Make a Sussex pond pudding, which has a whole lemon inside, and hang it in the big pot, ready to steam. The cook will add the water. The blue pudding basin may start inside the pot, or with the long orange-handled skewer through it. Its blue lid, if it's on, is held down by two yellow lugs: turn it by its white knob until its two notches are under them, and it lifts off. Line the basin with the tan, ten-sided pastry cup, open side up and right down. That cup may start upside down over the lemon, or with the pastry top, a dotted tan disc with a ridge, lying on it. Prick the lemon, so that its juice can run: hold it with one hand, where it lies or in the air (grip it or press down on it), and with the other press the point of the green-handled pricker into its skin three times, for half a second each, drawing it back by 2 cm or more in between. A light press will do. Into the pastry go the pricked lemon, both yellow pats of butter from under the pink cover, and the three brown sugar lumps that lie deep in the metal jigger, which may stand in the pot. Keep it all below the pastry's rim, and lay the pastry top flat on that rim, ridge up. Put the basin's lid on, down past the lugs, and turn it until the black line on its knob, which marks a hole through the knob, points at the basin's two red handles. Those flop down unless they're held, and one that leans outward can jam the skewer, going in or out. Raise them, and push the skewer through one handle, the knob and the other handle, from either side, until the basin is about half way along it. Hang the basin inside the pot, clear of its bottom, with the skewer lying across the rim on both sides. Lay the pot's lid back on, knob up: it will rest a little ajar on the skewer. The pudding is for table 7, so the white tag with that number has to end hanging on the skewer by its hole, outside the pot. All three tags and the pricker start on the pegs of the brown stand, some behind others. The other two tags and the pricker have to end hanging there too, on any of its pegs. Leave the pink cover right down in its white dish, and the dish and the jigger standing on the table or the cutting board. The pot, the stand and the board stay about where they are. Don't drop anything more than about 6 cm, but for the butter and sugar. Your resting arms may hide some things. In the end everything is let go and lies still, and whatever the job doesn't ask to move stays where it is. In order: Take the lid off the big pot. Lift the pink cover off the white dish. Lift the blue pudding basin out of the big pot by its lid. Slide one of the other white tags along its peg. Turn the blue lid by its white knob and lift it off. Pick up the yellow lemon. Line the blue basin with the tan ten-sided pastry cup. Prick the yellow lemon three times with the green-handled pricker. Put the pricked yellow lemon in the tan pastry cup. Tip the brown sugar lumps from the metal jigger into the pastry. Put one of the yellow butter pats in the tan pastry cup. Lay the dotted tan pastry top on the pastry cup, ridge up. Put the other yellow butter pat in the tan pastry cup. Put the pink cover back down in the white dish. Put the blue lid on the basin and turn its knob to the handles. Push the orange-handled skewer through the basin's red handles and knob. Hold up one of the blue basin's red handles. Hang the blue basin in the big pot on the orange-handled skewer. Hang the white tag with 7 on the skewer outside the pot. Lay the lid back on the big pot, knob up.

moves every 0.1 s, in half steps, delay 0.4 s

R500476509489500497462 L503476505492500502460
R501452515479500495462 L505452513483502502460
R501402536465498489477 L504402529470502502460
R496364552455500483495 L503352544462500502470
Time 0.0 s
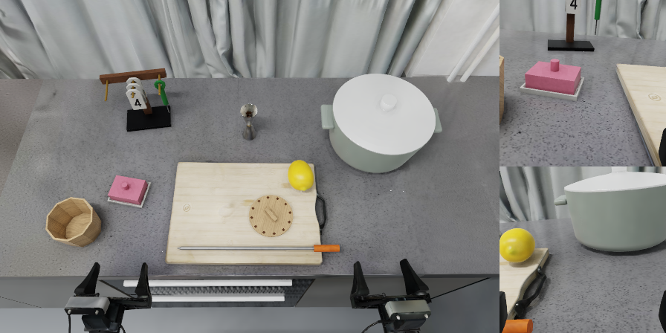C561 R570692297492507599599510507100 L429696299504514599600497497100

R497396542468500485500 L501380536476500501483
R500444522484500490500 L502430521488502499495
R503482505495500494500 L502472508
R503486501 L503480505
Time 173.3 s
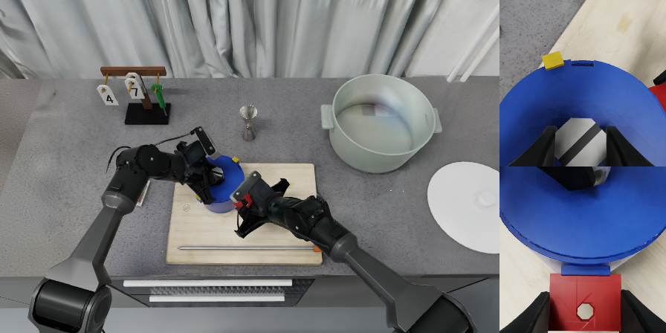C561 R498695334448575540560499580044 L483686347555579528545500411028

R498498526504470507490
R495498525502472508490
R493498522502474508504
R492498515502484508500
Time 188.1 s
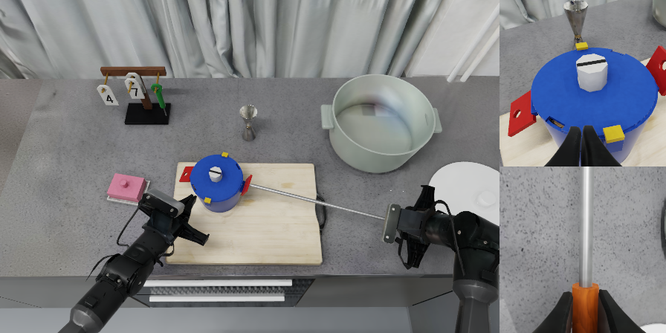C561 R581687317487590541525463590016 L466683333538546580587511453000

R489500508 L471558513459538508500
R487500509 L488566504465538498500
R485500510 L511566499476530492500
R481500512 L526558498484522490500
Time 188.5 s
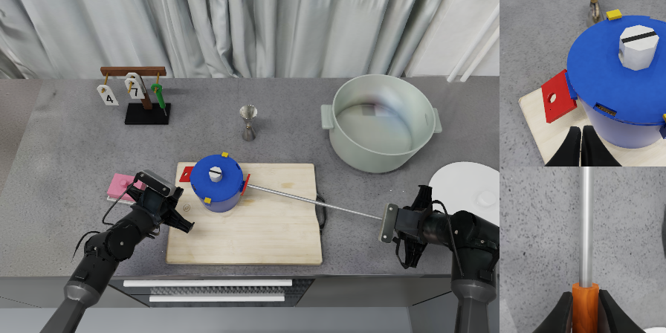C561 R580687317487591540526464590016 L458687339537563568582512444000

R481500512 L535538493490516489500
R481500512 L536526490494512488500
R488500511 L534512482494512488500
R496500509 L535500477494512488500
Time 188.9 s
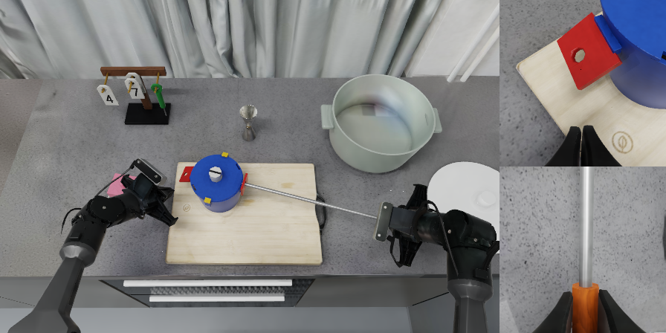C561 R577687318487591540526464590016 L452699343542572555575507434000

R500500509 L536494474493512486500
R502500508 L535492473493510486500
R502500508 L535492473493510486500
R502500508 L534492471494510488500
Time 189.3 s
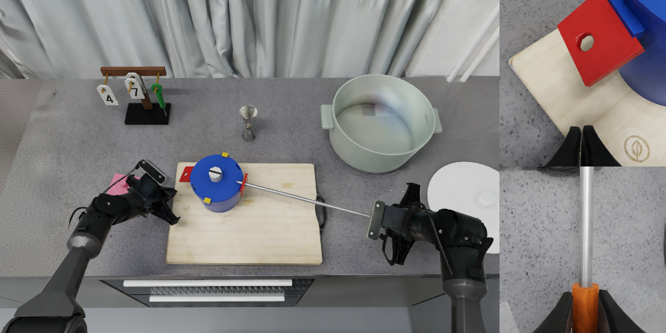C561 R574687318487591540527465590016 L453704345542573554574507433000

R502500508 L531492473492512489500
R503500505 L525492478494510492500
R502500504 L518492484497508495500
L511492490
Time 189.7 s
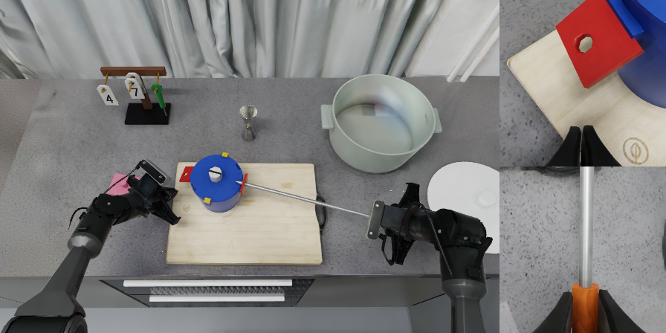C561 R574687319487591540526464590016 L454704345544572554574505433000

L504494495
hold
hold
hold
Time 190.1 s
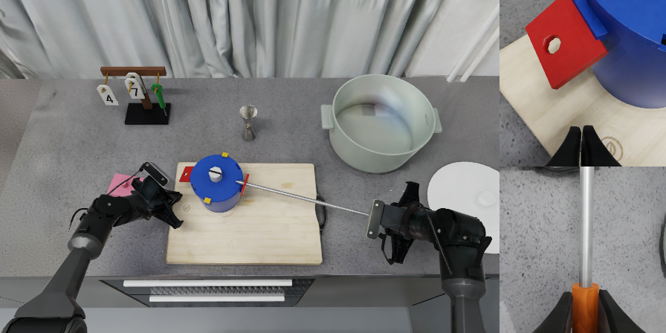C561 R574687319487590541526463589016 L457703342548572550571501430000

hold
R489502501 L505500513
R478502500499502498490 L512500528
R471502501 L517498536
R472502499 L517498541
R475502500 L512494536
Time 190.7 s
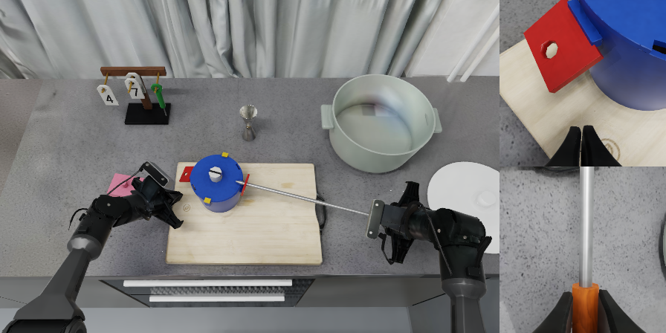C561 R574687320488590541525463589016 L457703342548572550571501430000

R478502500500502500490 L508490532
R480500501 L504478521
R481502503 L502466512
R482502505 L500454509
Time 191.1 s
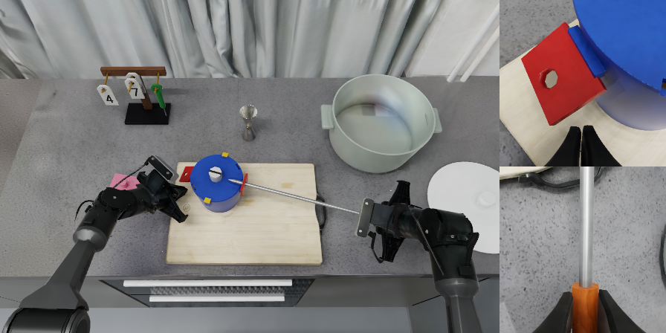C561 R569687320488590541526463589016 L460703347549572549570500429000

R482500505 L498446505
R480498506 L499442503
R479498507 L499442503
R475498508 L499450503
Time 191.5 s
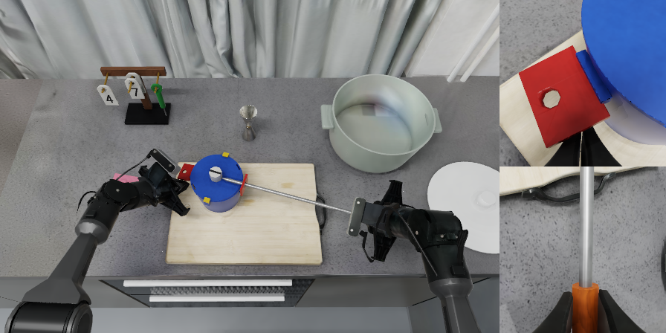C561 R565687321488590541527464589016 L461700349549573548570499429000

R473498509 L500454504506498499500
R472498510 L501466506506498499500
R472498510 L501476506
R473498509 L502480508
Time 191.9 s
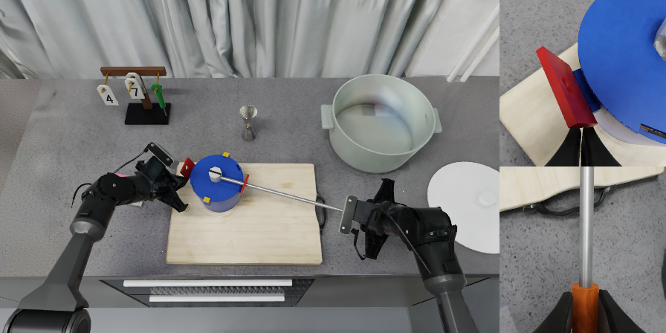C561 R561687322488591540527464589016 L461693348549573547570499429000

R475496508 L500482509
R488496506 L500482509
R497496504 L500482509
R504496503 L499486507
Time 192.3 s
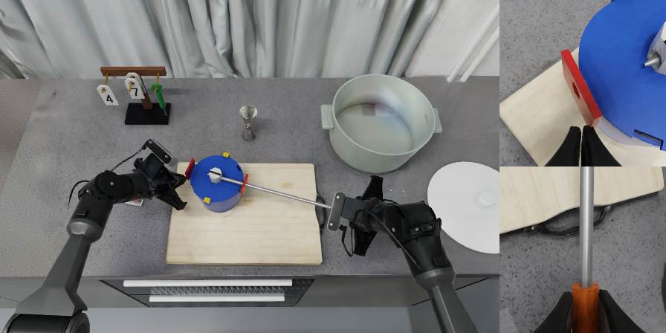C561 R556687323487591540528464589016 L461691348549573548570499429000

R505496502 L500492504
R504496500 L500496504
R504498500 L500498504
R504498500 L500498504
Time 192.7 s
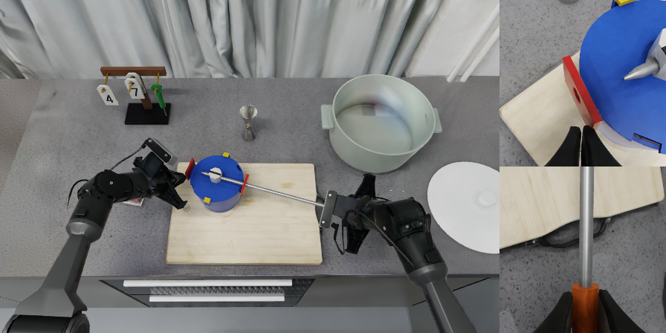C561 R553687324487591540528465589016 L461689348549572549570500429000

R504498500
R504498498
R504500498
hold
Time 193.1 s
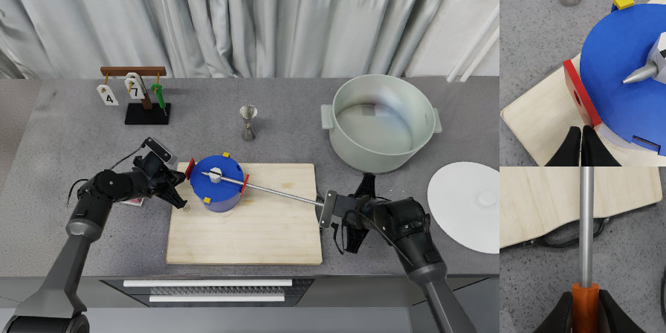C561 R553687324488591541527464589016 L461689348549572549571500429000

R491500500
R481498503
R476498506
R471500509
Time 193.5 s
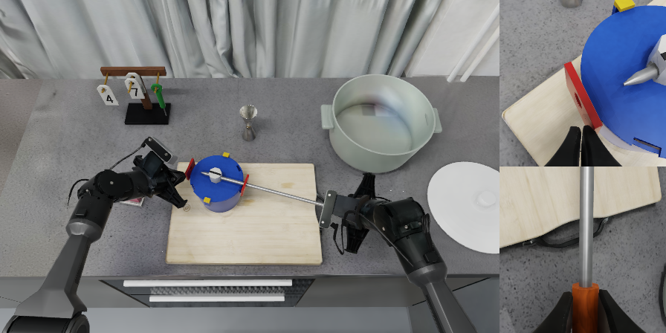C561 R553687324488591541527463589016 L461689349549572549571501429000

R469502509
R469502509
R471502509
R472500508
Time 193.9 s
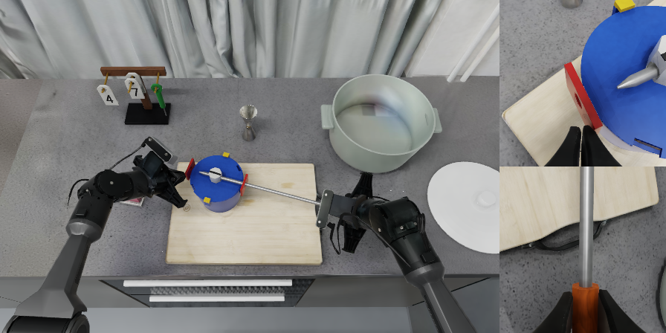C561 R551686325490590542527462589016 L461689349549572550571501429000

R474500507
R475500508
R471500509
R467500510
